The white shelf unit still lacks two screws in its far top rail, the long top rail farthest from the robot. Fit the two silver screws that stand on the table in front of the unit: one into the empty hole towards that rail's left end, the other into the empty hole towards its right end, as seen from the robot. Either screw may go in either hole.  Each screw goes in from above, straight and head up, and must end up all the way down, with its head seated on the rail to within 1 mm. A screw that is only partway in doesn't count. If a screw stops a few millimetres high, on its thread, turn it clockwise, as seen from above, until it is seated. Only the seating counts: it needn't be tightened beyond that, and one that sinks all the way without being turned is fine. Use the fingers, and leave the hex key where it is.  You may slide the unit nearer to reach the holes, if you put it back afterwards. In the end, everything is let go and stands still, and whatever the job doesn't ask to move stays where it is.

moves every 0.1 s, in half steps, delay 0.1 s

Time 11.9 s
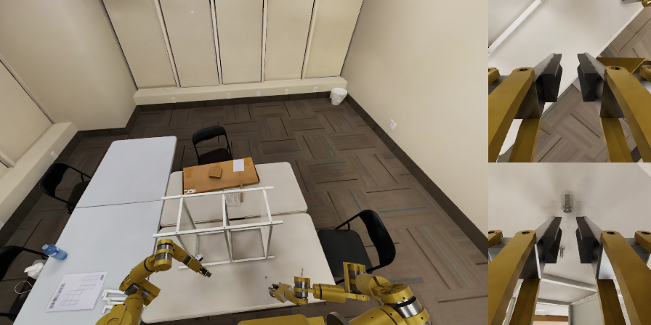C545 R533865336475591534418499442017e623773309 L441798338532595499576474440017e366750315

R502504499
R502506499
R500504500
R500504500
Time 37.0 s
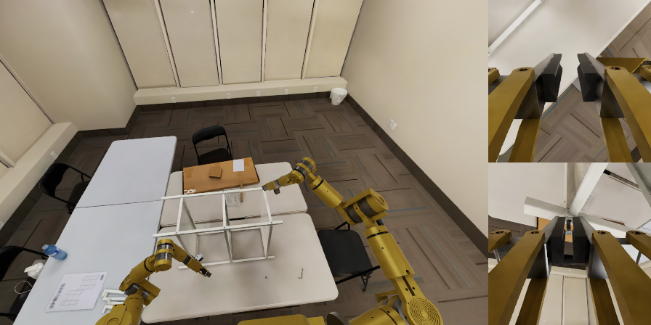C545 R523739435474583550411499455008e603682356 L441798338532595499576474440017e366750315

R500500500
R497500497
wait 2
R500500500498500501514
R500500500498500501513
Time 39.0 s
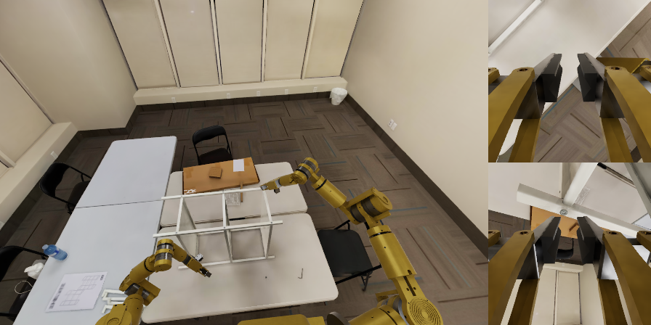C545 R521736436467579552415499448019e607682357 L441798338532595499576474440017e366750315

R507506510506488504500
R502504505503494503500
R508506503e508492499
Re504488498
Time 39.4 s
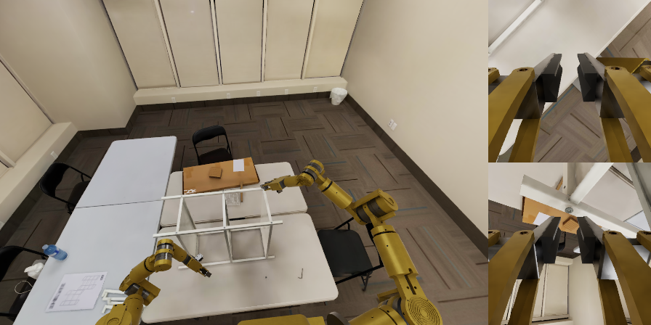C545 R521737438462576553419500441019e615686358 L441798338532595499576474440017e366750315

R505500502
hold
hold
hold
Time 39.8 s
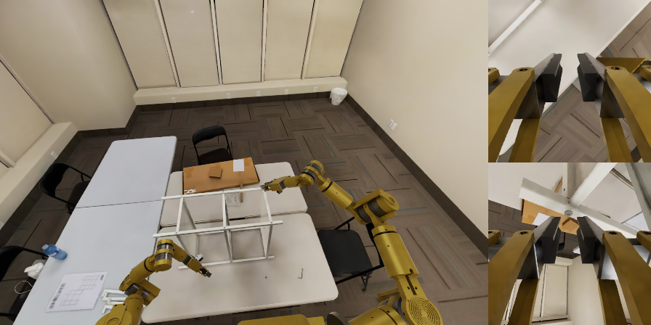C545 R522738437462576553419500441019e615685358 L441798338532595499576474440017e366750315

R500502500
R500504500
R500506500
R500506500
R500506500
R500506500e503488497
R500506500e503486497
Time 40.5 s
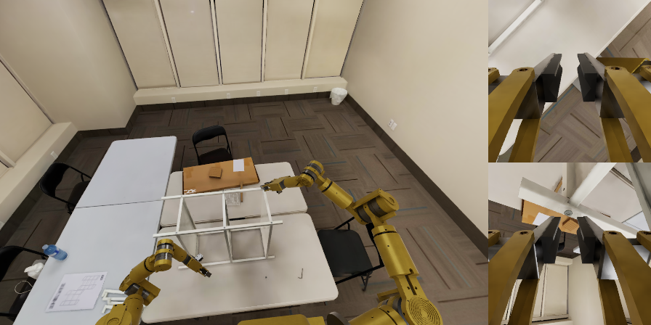C545 R521739437461576552419500441019e615685358 L441798338532595499576474440017e366750315

R500500500
R500500500
hold
hold
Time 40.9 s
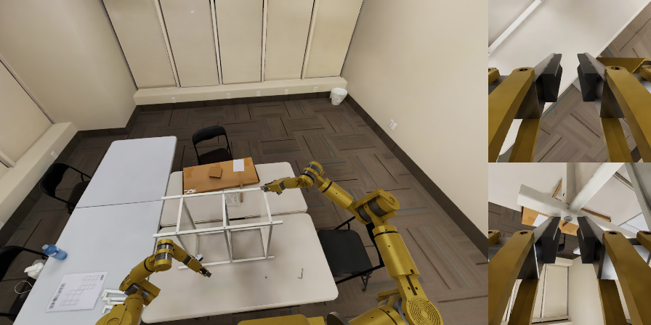C545 R521740437462576553419500441019e616684358 L441798338532595499576474440017e366750315

hold
R503498501
R503498501500500500495
R501500502500500500495
R500500500500500500494
R500500500500500500495
R500500500500500500495
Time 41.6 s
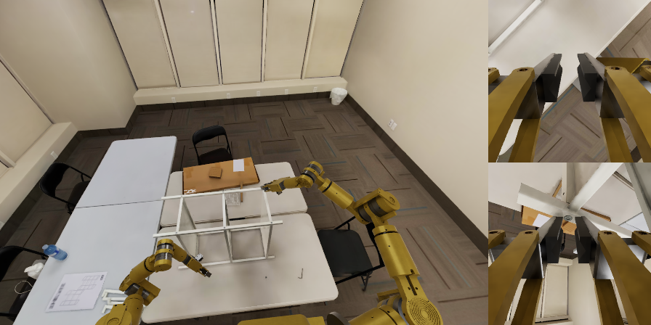C545 R521739437462576553419500441013e616684358 L441798338532595499576474440017e366750315

R500500500500500500495
R500500500500500500495
R500500500500500500495
R500500500500500500495
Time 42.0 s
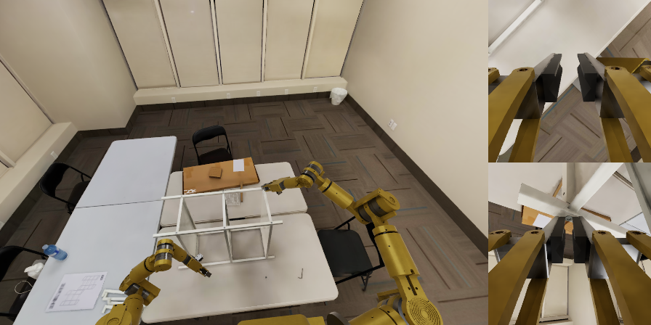C545 R522739437462576553419500442008e616684358 L441798338532595499576474440017e366750315

R500500500500500500495
R500500500500500500507
hold
hold
hold
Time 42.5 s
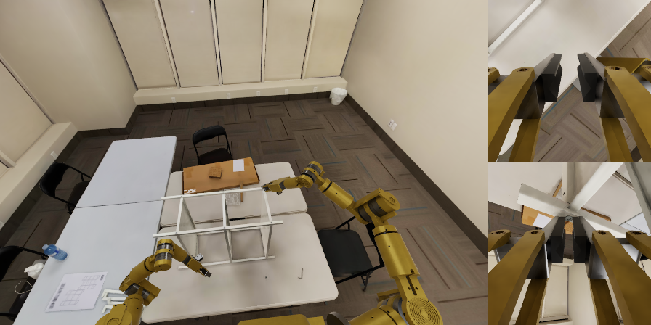C545 R522739437462576553419500442008e616684358 L441798338532595499576474440017e366750315

R500500500500512500500
R500500500500524500500
R498498501502526499500
R497498499502526499500
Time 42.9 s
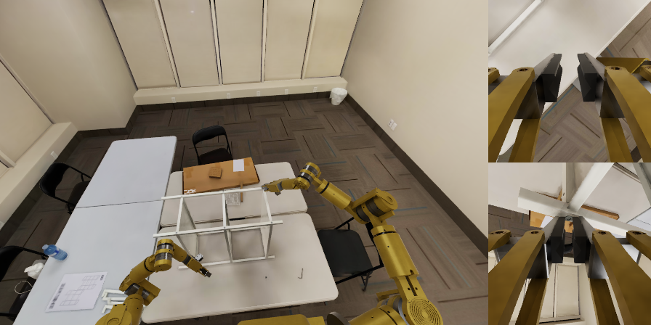C545 R522739438468576557413499452008e612682357 L441798338532595499576474440017e366750315

R497498499499524498500
R497498497499524498500
R494498496502526499500
R495498498502526499500
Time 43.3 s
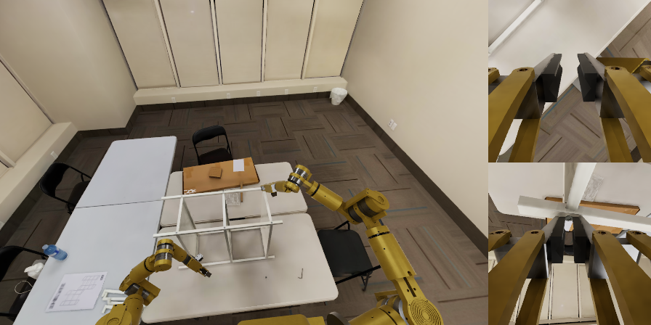C545 R522739438480576562405499470008e602679355 L441798338532595499576474440017e366750315

R494500496500526500500
R497500497500526500500
R495498498501526497500
R497500497499526498500
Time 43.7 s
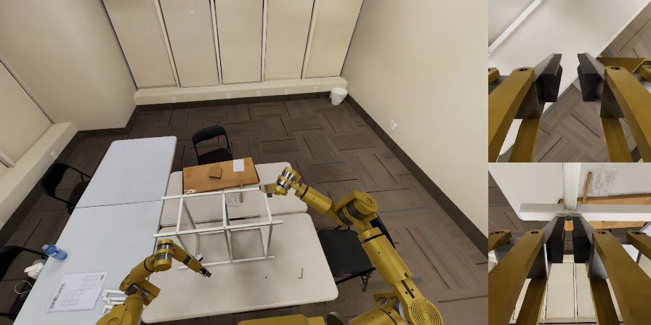C545 R522739438493576565400499491008e590677351 L441798338532595499576474440017e366750315

R496500495500526500500
R493500494500528500500
R490500493500514500500
R489502490e483500488
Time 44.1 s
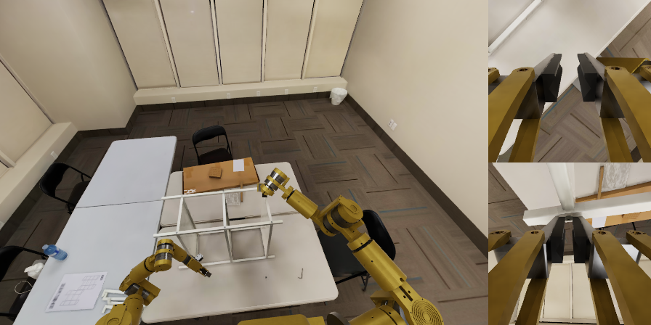C545 R522739438506576565400499510008e574675342 L441798338532595499576474440017e366750315

R499500498
hold
hold
hold
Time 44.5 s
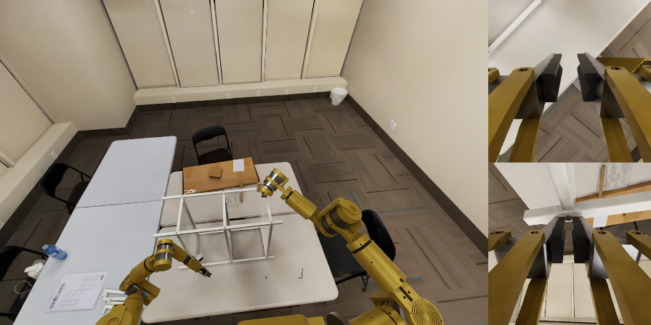C545 R522739438506576565401499510008e573675341 L441798338532595499576474440017e366750315

R500500500500500500514
R500500500500500500512
R500500500500500500509
hold
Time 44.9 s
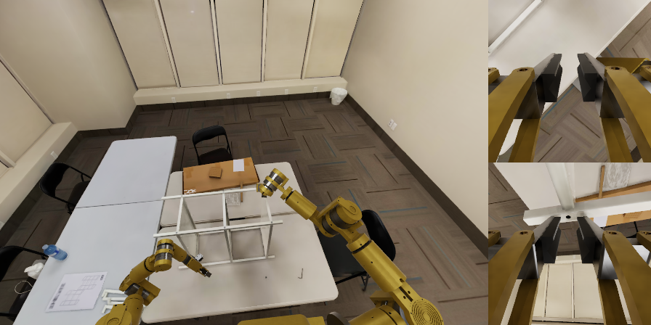C545 R522739438506576565401499510019e573675341 L441798338532595499576474440017e366750315

hold
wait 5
R501470493
R501440487
R496430443491486500500
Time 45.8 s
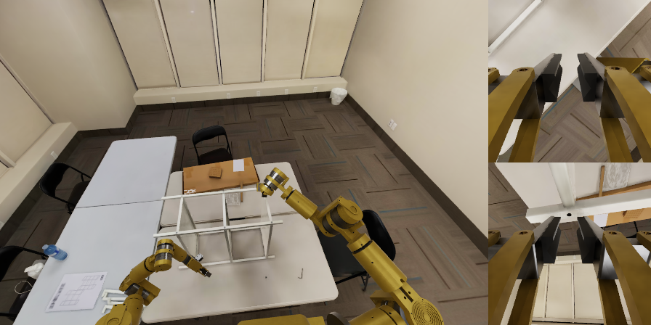C545 R523736437506576564401499511019e574673341 L441798338532595499576474440017e366750315

R494436395481474502500
R506446386481474502500
R505460379482478504500
R502474378482478504500e552496523
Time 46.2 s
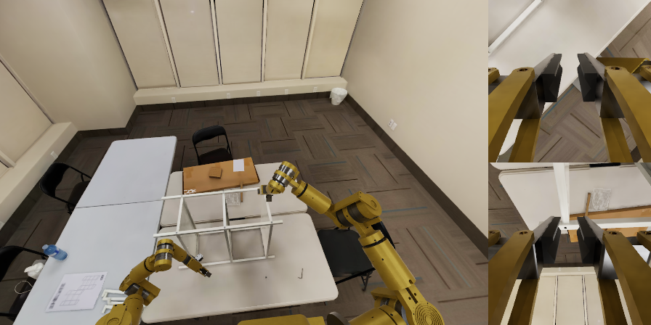C545 R521725414496584554400499494019e585666345 L441798338532595499576474440017e366750315

R500484373482476504500e542504521
R497498367481476506500
R502510372483476506500
R499532376483474506500
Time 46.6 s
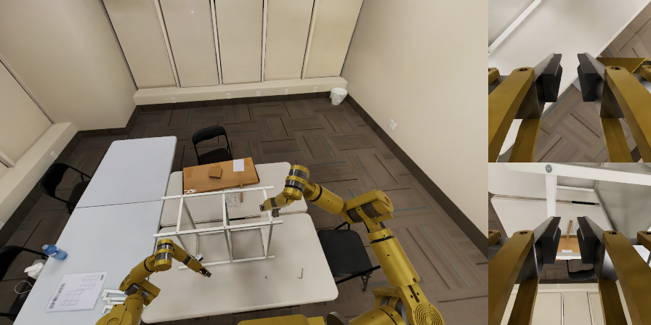C545 R520723385484590540403493477019e594666349 L441798338532595499576474440017e366750315

R499552380483474506500
R501584399485474505500
R501604419489474505500
R502624442494476505500e531608530
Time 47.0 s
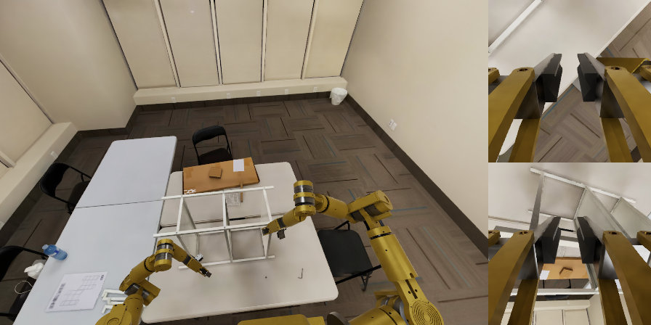C545 R519735361474593525410486459019e601676354 L441798338532595499576474440017e366750315

R502634462496476506500e535618524
R504644470496478506500
R506642480498480505500
R509642485502482504500
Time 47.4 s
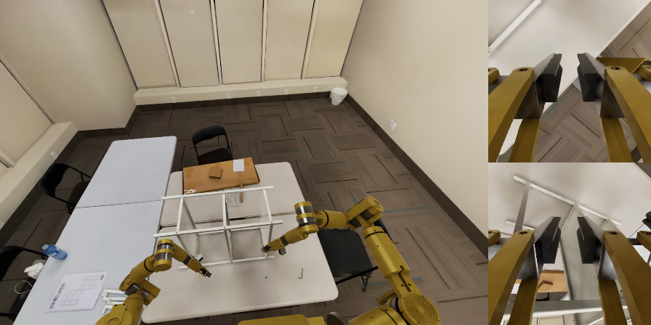C545 R518762353465592519419480445019e609698358 L441798338532595499576474440017e366750315

R513646490504484505500
R514644492507482506500
R519644494507482506500
R523638492510484507500
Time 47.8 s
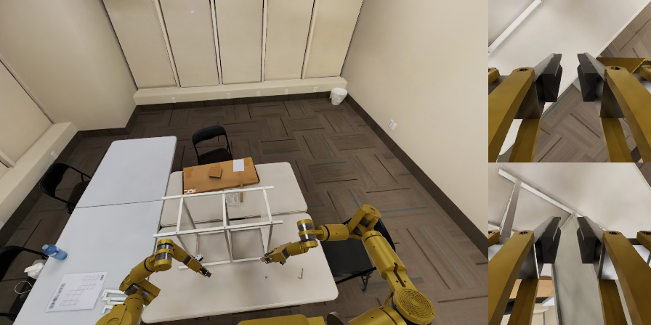C545 R518791353457588519429480433019e621718356 L441798338532595499576474440017e366750315

R527634492512486508500
R530624489515486509500
R535618486517488508500
R536606482519488509500
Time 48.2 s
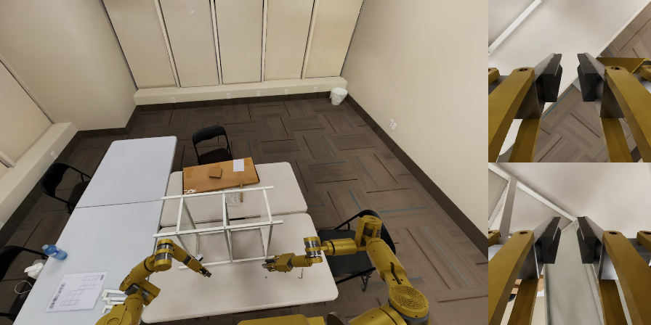C545 R521816354448582525438484423019e635734348 L441798338532595499576474440017e366750315

R537598479520490511500
R538592478522490510500
R538588476522490510500e553554432
R531576477520492511500e542550433
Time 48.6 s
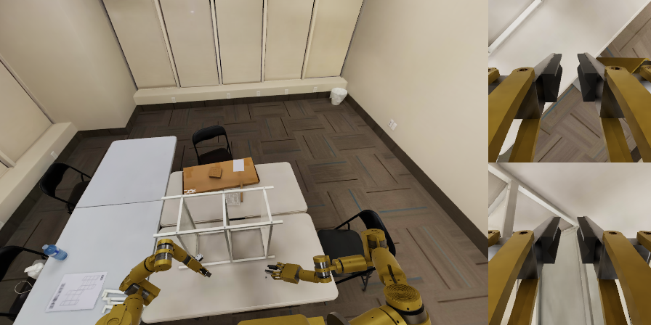C545 R526833352438571534447494416019e647746336 L441798338532595499576474440017e366750315

R528566479519494509500
R515560485510496502500
R506560489
R498530501
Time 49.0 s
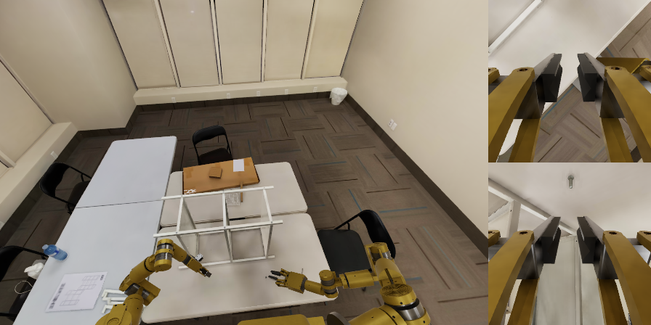C545 R531846349434564539450501413019e653754325 L441798338532595499576474440017e366750315

R499510498
hold
hold
hold
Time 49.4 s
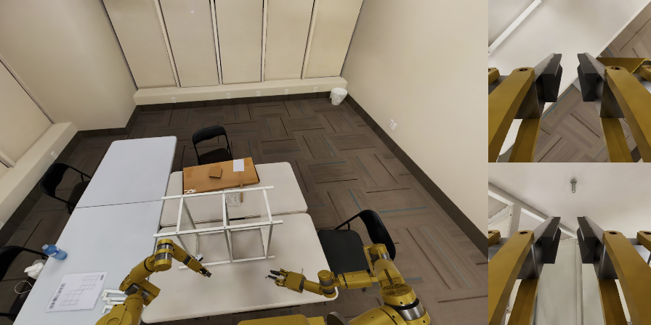C545 R530849350434564539450501413019e652756324 L441798338532595499576474440017e366750315

hold
R496508500
R492520501
R487532501
R483540501
R484538498
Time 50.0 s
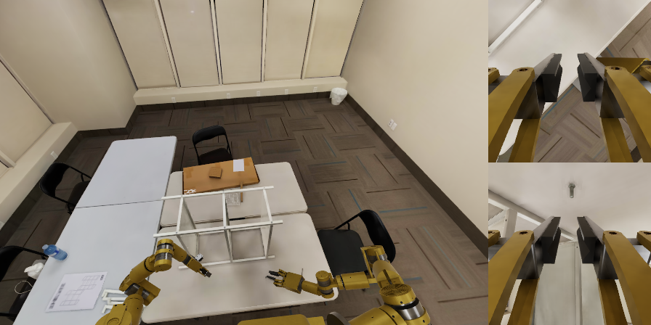C545 R528853350434564539450501413019e650758323 L441798338532595499576474440017e366750315

R485534500
R489526500
R491520500
R496510500
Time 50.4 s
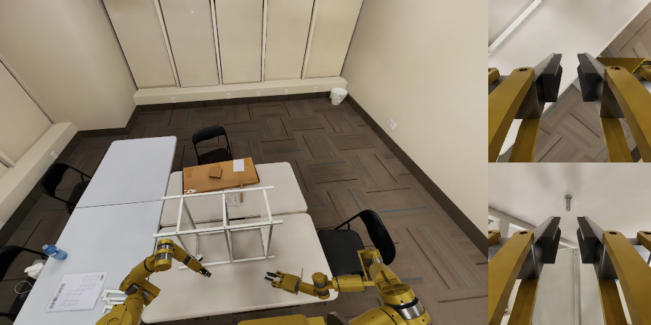C545 R526860351434564539450501413019e646762321 L441798338532595499576474440017e366750315

hold
hold
hold
R499508503
R499518507
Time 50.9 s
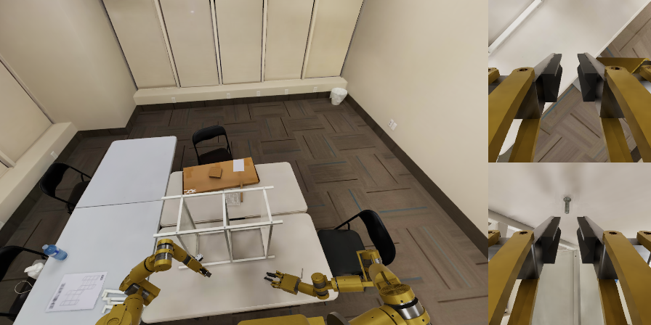C545 R525861351434564539450501413019e645763320 L441798338532595499576474440017e366750315

R498520505
R495516502
R494514501
R496512502
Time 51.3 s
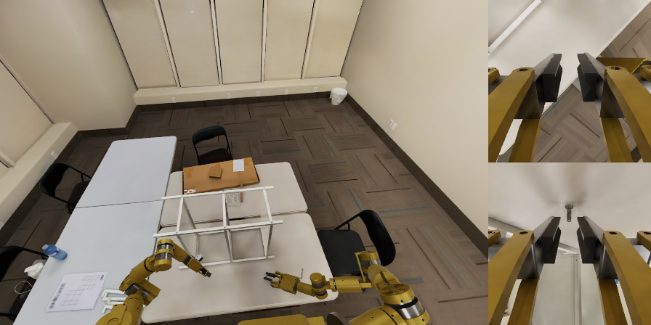C545 R525864352434564539450501413019e643764319 L441798338532595499576474440017e366750315

R500506500
hold
hold
hold
R500500500500502500481
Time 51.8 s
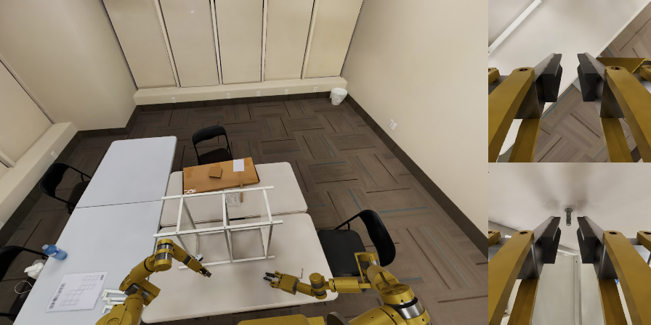C545 R524865352434564539450501413019e642764318 L441798338532595499576474440017e366750315

R500500500500500500481
R499500498500500500491
hold
hold
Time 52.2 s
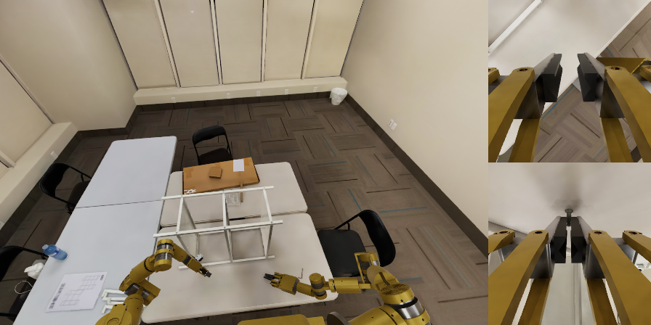C545 R524866352434564539450501413004e642764318 L441798338532595499576474440017e366750315

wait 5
R500474500496502502497
R500446500493504503497
R498438501472520515497
R497444499450536525497
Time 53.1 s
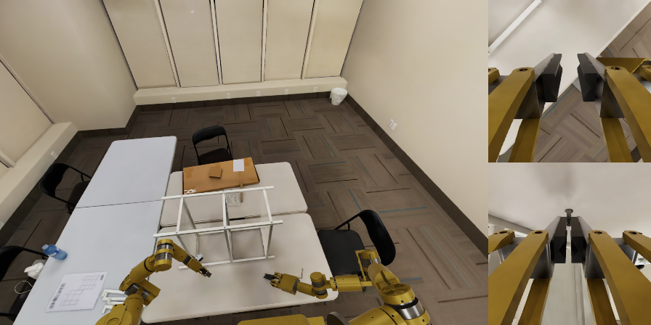C545 R524859350434565537446492416004e644762321 L441798338532595499576474440017e366750315

R499448498442542526497
R497450499441542524497
R497454497442542522497 Le509510496
R498456496441544520497 Le512512497
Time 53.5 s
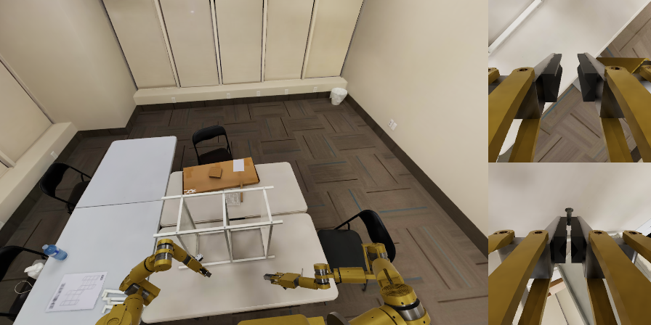C545 R523849347431567528430449450004e649756326 L441798338532595499576474440017e366751315

R499460492440544518497 L505500498
R497460493439544516497 L500502500
R496460491441542515497 L526506499504508494500
R496462491440542514497 L554510498507516490500
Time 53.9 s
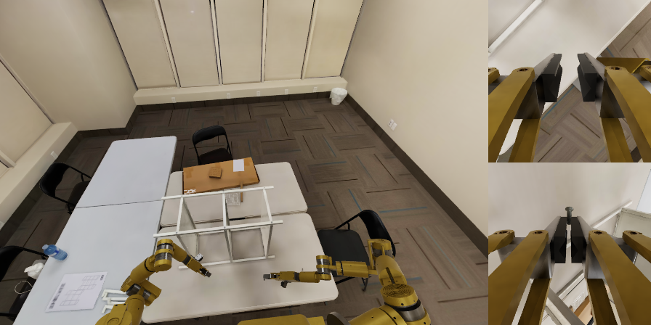C545 R521840344430569519431428504004e652752329 L442798338533595499575474439017e367752314

R498464490439544510497e508482514 L584518491513526485500
R498462490439544510497 L611522489518536481500
R495460489440544507497 L617526482520536480500e545546469
R498464490439544506497 L617524482523536479500e545548462
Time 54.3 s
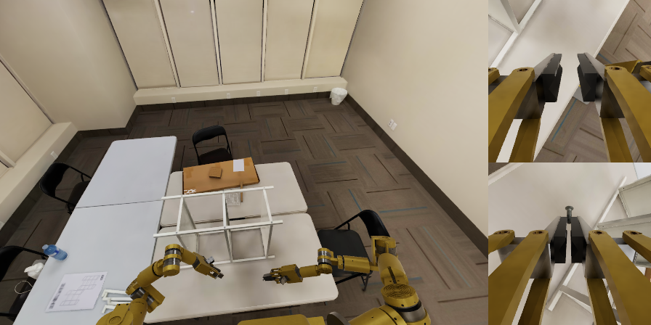C545 R521832341429570509448439559004e654749331 L461802338544590502557474422017e372757311

R494460487439544506497 L619526477525536478500
R499462487437546502497 L617526478528534479500
R497466488445538500497 L614530480530536478500
R498468490452534500497 L614534481531538477500
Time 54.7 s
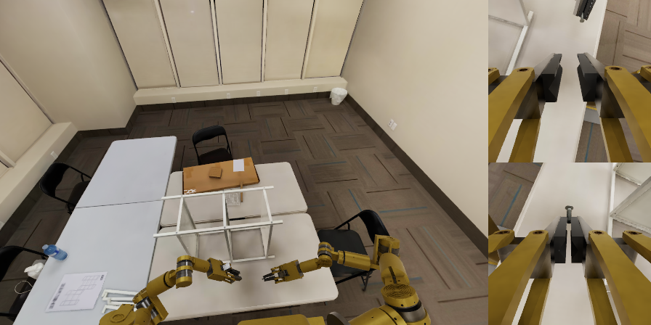C545 R520824338429570500475475594004e654748331 L486806336560580507529487405017e379765303

R498478495464526499497 L592544489521528484500
R498484496478516499497 L573550496513520490500
R499490498489508500497 L554544502506510495500
L533536500
